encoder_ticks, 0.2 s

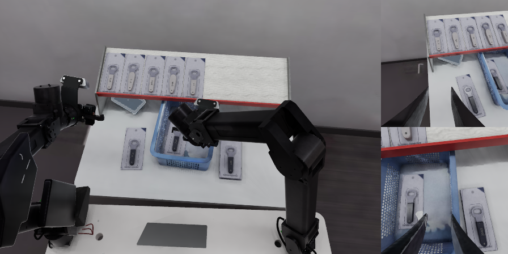R joints 51 108 65 -24 30 52, 324 -53 101, 57 -8 -82, -15 -99 -1, 37. L joints 5 64 34 -8 12 9, 337 290 191, 75 -16 -64, -19 -98 3, 35. Camera -215 -36 943, 55 2 -83, 5 -100 1
2623,3279,2784,1770,2394,2644,37,2104,2781,2435,1957,2189,2147,35

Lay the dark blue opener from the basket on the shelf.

2657,3417,2946,1701,2362,2671,36,2309,2730,2429,1859,2379,2333,36
